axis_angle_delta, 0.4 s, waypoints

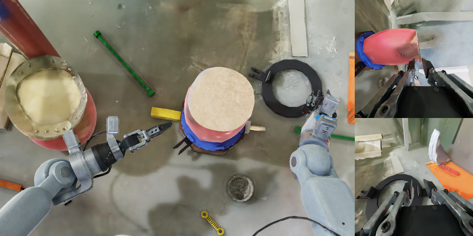R 571 -323 80, 85 -18 -49, -21 -98 0, 32. L 337 102 270, 60 -80 -3, -6 -8 99, 18. Camera 133 39 1247, 23 4 -97, 18 -98 0

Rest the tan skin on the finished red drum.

right position: -0.1 -0.2 0.0; rotation: 0.67 0.71 0.23 0.3; gripper: 3.2
left position: 0.6 -1.9 0.6; rotation: -0.61 0.45 0.65 6.6; gripper: 1.8
